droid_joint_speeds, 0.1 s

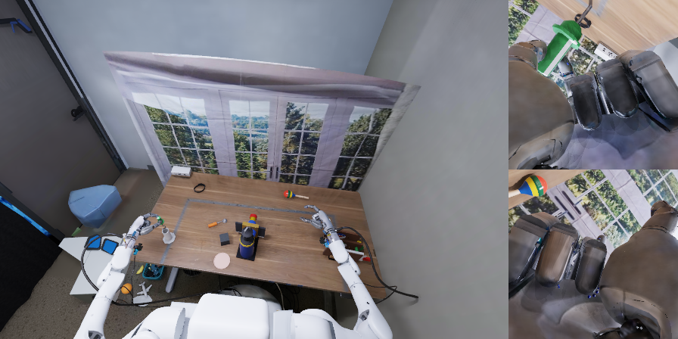R joints -61 -61 -14 -88 27 27 0, 578 -313 243, 35 87 -34, -93 37 -1, 70, tips -56 -129 228, -51 -212 228, -17 -148 123, 4 -150 118, 19 -160 112. L joints 98 52 -32 -99 -22 -11 -3, 496 480 225, 52 -67 -53, 73 67 -13, 15, tips -64 148 221, -66 174 223, -34 144 124, -13 145 122, 3 152 113. Camera -98 -29 1280, 69 1 -72, 5 -100 4

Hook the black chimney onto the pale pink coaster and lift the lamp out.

[0.00, 0.00, 0.00, 0.00, 0.00, 0.00, 0.00, 0.24, 0.000, 0.000, 0.000, 0.000, 0.000, 0.000, 0.000, 0.000, 0.000, 0.000, 0.000, 0.000, 0.000, 0.000, 0.000, 0.02, 0.07, -0.03, -0.07, -0.12, 0.03, -0.20, 1.00, 0.000, 0.000, 0.000, 0.000, 0.000, 0.000, 0.000, 0.000, 0.000, 0.000, 0.000, 0.000, 0.000, 0.000, 0.000]
